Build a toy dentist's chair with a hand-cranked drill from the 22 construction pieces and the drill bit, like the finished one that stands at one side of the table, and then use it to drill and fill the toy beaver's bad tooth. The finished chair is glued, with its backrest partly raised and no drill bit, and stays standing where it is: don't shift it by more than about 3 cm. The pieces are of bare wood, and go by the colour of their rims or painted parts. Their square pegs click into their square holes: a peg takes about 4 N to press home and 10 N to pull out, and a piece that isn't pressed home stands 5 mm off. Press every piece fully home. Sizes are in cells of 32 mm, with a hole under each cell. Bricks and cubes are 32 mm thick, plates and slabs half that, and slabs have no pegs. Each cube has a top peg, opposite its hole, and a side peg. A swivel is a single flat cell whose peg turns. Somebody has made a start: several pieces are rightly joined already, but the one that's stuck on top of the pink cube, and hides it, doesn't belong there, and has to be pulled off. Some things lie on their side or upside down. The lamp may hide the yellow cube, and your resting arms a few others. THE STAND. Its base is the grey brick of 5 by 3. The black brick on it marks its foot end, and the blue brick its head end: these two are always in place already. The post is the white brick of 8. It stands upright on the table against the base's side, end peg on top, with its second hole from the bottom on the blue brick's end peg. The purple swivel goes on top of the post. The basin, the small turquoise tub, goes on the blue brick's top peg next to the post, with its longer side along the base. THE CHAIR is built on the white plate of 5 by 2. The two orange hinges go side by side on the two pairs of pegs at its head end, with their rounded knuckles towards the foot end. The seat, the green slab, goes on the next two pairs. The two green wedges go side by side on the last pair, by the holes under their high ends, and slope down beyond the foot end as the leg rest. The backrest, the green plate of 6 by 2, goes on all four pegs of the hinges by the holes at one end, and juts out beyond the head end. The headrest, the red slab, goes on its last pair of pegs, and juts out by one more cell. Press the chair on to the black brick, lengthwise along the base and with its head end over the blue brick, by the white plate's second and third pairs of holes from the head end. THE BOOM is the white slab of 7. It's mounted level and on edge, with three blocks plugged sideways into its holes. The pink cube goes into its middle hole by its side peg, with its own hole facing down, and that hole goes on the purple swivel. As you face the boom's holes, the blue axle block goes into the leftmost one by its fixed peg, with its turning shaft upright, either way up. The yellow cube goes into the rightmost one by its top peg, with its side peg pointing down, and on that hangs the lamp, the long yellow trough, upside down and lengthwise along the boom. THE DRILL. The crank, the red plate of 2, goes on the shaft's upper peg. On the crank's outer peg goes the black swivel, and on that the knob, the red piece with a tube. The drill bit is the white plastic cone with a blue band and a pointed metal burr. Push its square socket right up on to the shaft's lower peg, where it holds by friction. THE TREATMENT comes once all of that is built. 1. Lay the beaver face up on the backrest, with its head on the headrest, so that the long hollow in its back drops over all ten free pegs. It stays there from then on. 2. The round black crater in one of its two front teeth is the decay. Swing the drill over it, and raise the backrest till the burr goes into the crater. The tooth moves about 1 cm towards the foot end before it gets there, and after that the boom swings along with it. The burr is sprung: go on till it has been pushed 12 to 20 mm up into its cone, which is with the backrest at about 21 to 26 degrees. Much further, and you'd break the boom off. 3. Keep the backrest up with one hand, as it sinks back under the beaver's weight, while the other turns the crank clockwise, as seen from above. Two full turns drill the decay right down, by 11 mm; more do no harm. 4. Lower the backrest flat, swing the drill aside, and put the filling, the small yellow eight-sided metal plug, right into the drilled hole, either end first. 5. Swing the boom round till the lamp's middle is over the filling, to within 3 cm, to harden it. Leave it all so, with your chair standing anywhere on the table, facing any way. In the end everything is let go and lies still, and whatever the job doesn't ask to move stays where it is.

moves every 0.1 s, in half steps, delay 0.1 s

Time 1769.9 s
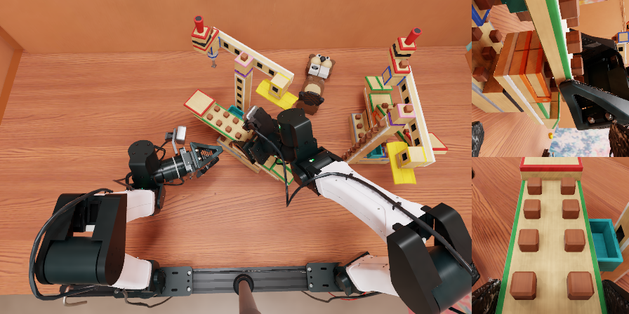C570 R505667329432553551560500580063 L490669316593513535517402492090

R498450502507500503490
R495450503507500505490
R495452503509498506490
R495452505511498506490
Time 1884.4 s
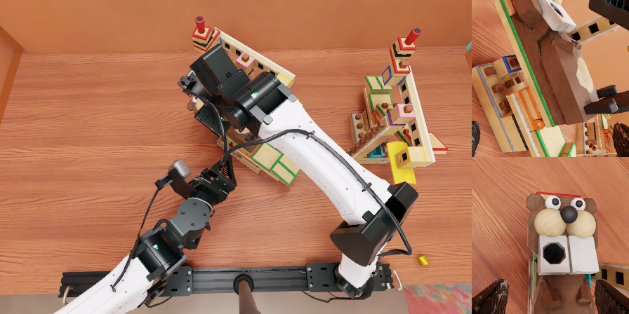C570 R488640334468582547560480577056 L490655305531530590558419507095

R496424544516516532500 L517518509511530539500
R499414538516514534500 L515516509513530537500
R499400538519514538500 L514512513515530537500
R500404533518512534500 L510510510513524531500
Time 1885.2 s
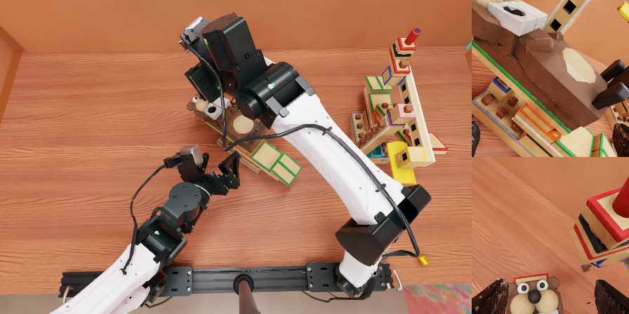C570 R483619349451555568574486565056 L492656311541529587580444480095

R523422521519508542500 L511504516526534544500
R522432514515508537500 L512502514528534544500
R519448506509506528500 L510498514531532542500
R518456499506504522500 L507494516533532541500
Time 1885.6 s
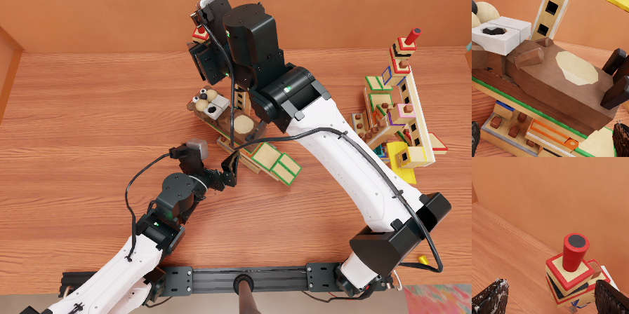C570 R484607354445535576579494561056 L492656315547526584586464464095

R519468497503502515500 L505494515535532541500
R517474497502502513500 L506494513535532541500
R515478497500502508500 L506494511535532541500
R513478496500502508500 L504492511537530540500
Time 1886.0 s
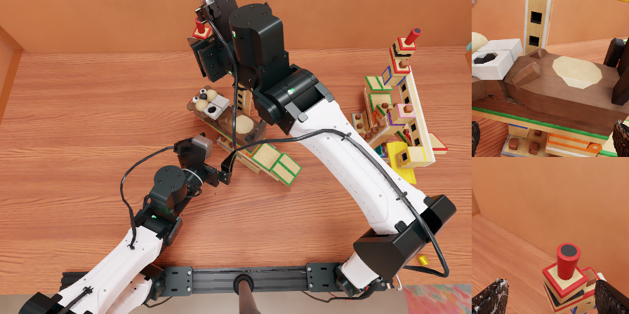C570 R485605354443531577580497560056 L491656319552523582585488449095

R513476496500502508500 L502488513540530538500
R513476496501502506500 L500488510540528538500
R513476496501502506500 L499490508540528538500
R513476496503502507500 L499488508540526538500
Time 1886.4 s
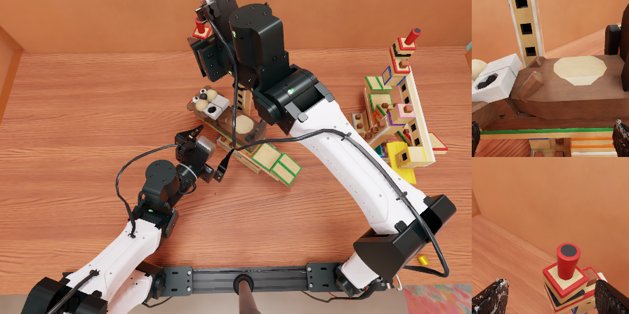C570 R485605354443531577580497560055 L489656321557518580579513440095

R513476496501502506500 L497488507540526538500
R513478496501502506500 L497486507542526536500
R513476496503502507500 L494484509544526537500
R513476496501502506500 L495484507544524537500
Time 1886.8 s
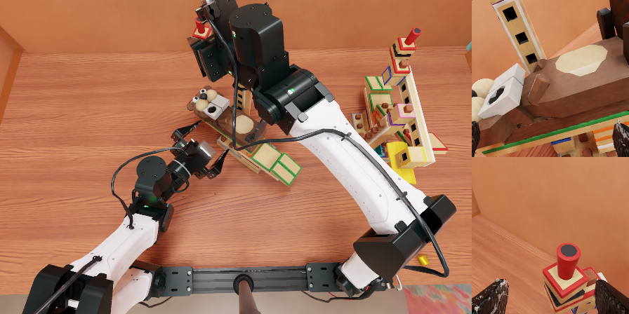C570 R485605354443531577580497560055 L487657323562515577569538438095

R513478496501502506500 L495482507546524535500
R513476496503502507500 L493480507548524536500
R513476496501502506500 L491486506546522535500
R513478496501502506500 L489486504546522535500
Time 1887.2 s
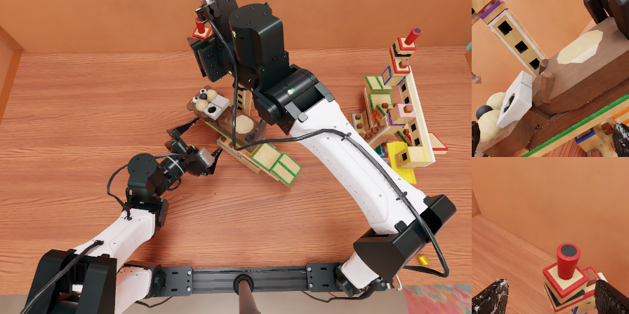C570 R485605354443531577580497560055 L484656324566511575555561443095

R513476496503502507500 L489486504546522535500
R513476496503502507500 L489486506546520535500
R513478496501502506500 L487490516546520535500
R515478497501502506500 L485494526547520533500
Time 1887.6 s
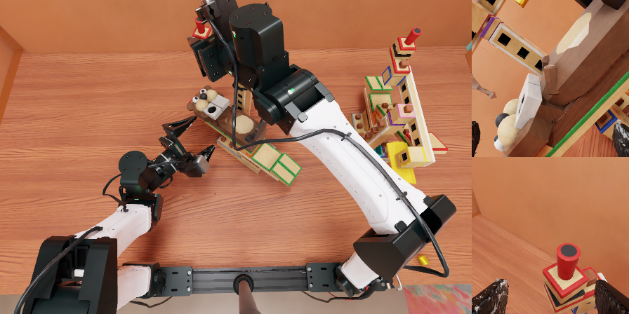C570 R485605354443530577580497560055 L481656326569507572539580455095

R513476496501502506500 L481500535547520533500
R513478496501502506500 L480506539547520533500
R513476496501502506500 L479510535545518533500
R513476496501502506500 L478512529541516530500
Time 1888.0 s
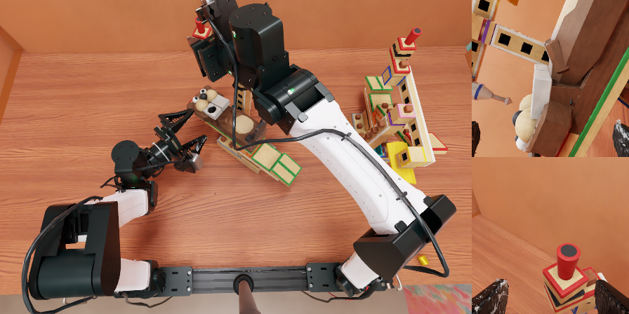C570 R485605354443530577580497560055 L476658332573503568522593472095

R513476496501502506500 L482510521534514525500
R513476496503502507500 L485508515529514520500
R513476496503502507500 L488506512525512517500
R513478496501500506500 L490506510520510514500
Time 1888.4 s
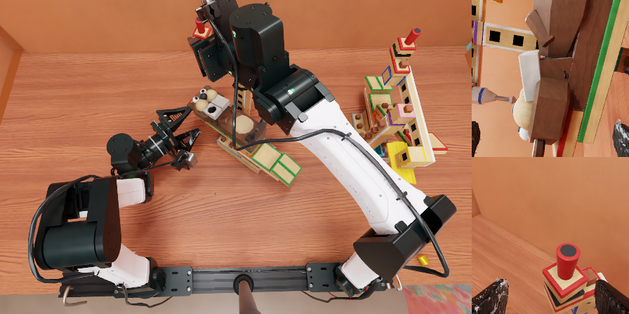C570 R485605354443530577580497560055 L473660336576502565509599487095

R513480496 L490506510518508512500
R511482498 L488504510517508509500
R511482496 L490504508513506507500
R509482496 L491504506511506506500
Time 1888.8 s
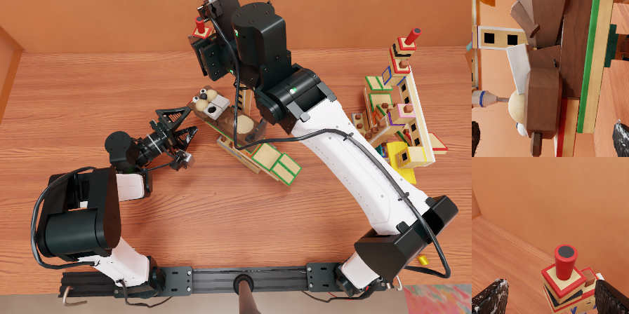C570 R485605354443530576580498560055 L472662338577501563503600495095

R509482496 L490504508511506508500
R511482496 L490504508509506506500
R511482496 L493500505506504503500
R511482496 L496502501
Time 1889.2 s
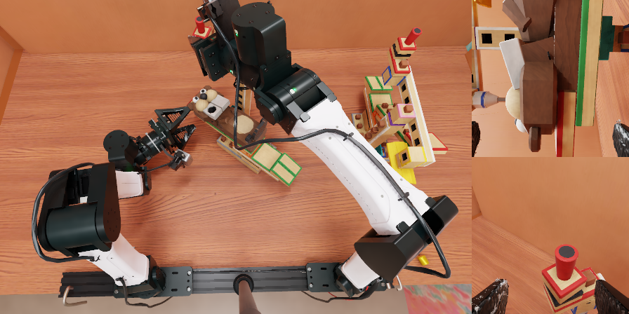C570 R485605354443530576580498560055 L471663339578500562500600499095

R511482496 L496498501
R511482496 L496498501
R509486498 L496498501
R504492499 L496498501
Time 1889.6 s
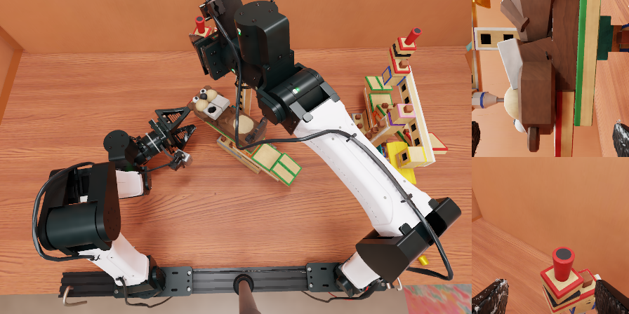C570 R486603354443529577580499560055 L471663339578500562500600499095

L496498501
R500504502 L498498502
hold
R500504502
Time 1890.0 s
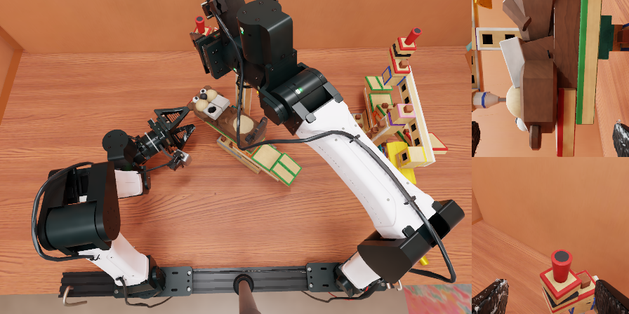C570 R487602353443528577580499560055 L470662339579500562500600500095

R500504502
R500504502
hold
R500504502
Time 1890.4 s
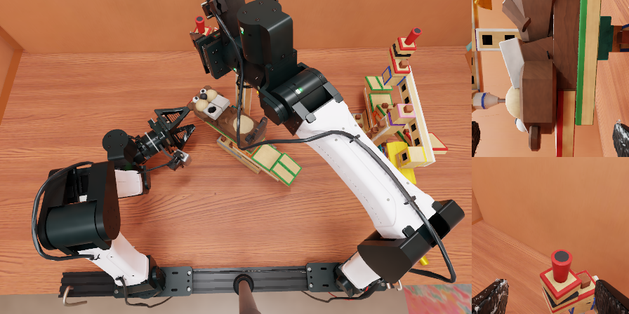C570 R487602353443528577580499560055 L470663339579500561500600500095

hold
hold
R498504500
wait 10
R495506513500502500500
R491510527
R487516538
R485518548502504500500
R491508539
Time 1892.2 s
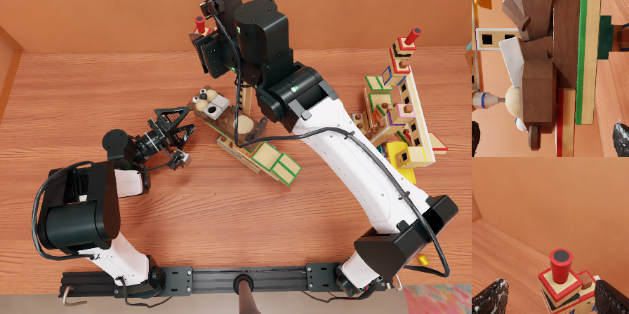C570 R486605356443529577580500560055 L470663339579500561500600500095

R489498535504504501490
R490488533504502503490
R488490532504502501495
R491500525
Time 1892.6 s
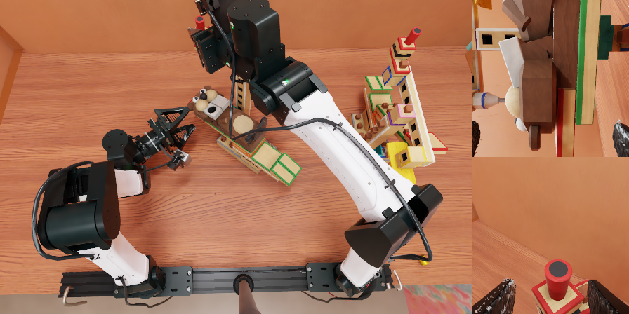C570 R484605360443529577580500559046 L470663339579500561500600500095

R491504525
R491502525
R489502526
R489504526
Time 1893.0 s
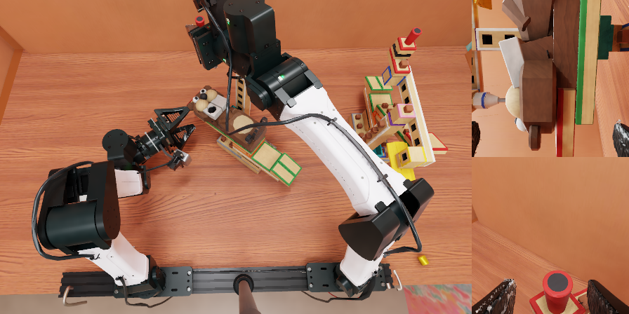C570 R482606362443529577580500559046 L470663339579500561500600500095

R492504523
R494502519
R497500516
R499498514
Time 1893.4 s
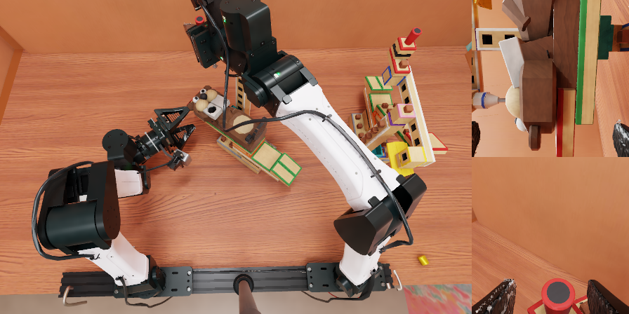C570 R481607363443529577580500559046 L470663339579500561500600500095

R499498514
R499498514
R499498514
R499498514
R499500514
R499500514
R500502512
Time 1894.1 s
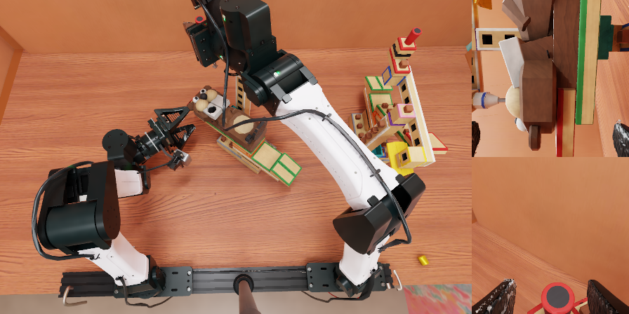C570 R481606363443529577581500559046 L470663339579500561500600500095

R500500510
R500500510
R500500508
R500500508
R500500510
R500500508
R500500508
R500500508
R500500508
R500500508
R500500508
R500500508
R500500508
R500500508
R501502506
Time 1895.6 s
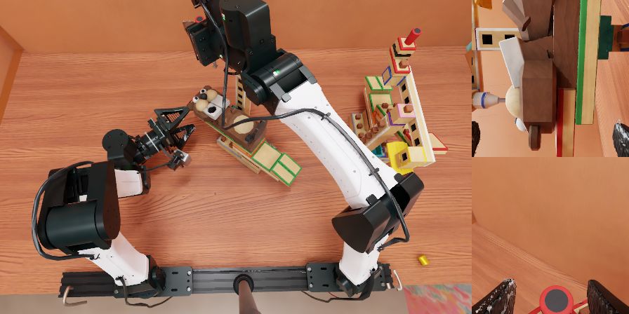C570 R481606364443528577581500559046 L470663339579500561500600500095

R501502504
hold
R500500502500500500495
R500500502500500500495
R500500502500500500494
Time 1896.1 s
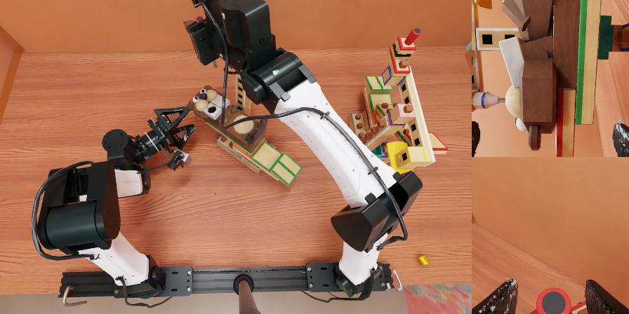C570 R481606365443528577581500559042 L470663339579500561500600500095

R500500500500500500494
R500500500500500500494
R500502500500500500494
R500500500500500500494
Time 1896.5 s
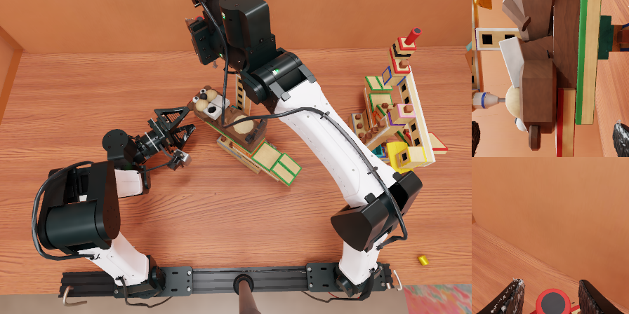C570 R481606365444528577581500559033 L470663339579500561500600500095

R500502500500500500494
R500502500500500500494
R500502500500500500494
R500502500500500500494
